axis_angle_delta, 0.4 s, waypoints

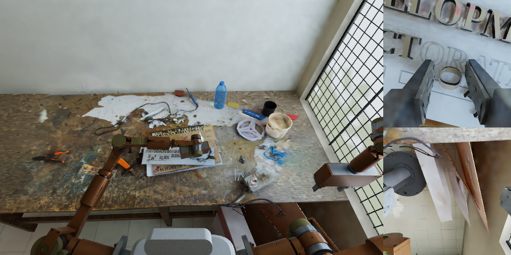R 196 -532 333, -1 2 -100, -1 -100 -2, 84. L 511 -30 37, 22 6 -97, 24 -97 0, 22. Camera -85 -40 1053, 63 1 -78, 0 -100 -2

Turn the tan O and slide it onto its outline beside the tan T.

right position: 0.0 0.0 0.0
left position: 0.0 -0.1 -0.1; rotation: -0.34 -0.26 0.91 0.3; gripper: 1.6
